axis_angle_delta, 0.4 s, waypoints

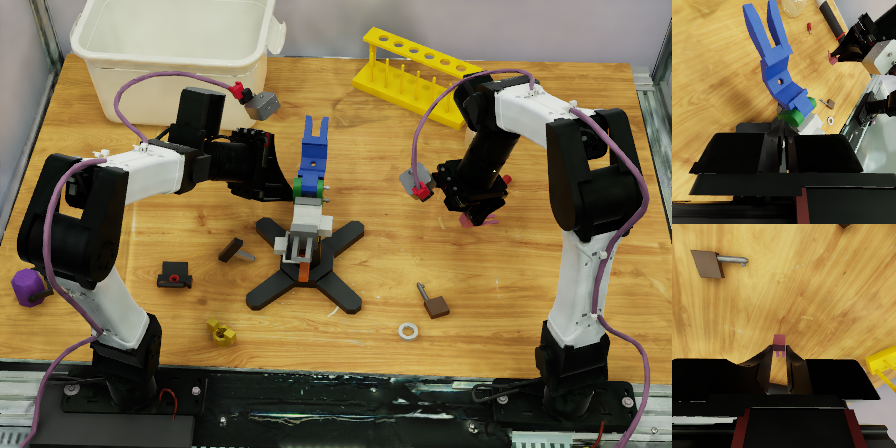R 300 -188 81, -7 28 -96, 91 41 6, 17. L 297 102 132, 42 -75 -51, -61 -65 45, 0. Camera -668 0 1199, 64 2 -77, 3 -100 0

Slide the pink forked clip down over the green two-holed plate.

right position: -0.5 5.2 5.0; rotation: 0.96 0.16 -0.24 22.7; gripper: 0.0
left position: 0.1 -0.4 0.9; rotation: -0.47 -0.73 -0.50 2.0
